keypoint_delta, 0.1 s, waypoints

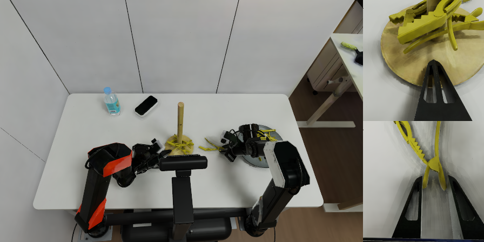R 215 942 449, -54 78 32, 51 0 86, 23. L -37 938 436, 75 37 55, 58 2 -81, 0. Camera 953, 2 84 54, 100 -2 0

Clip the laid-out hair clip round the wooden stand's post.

R500475499512501519488501479 L497512497493518494493518494
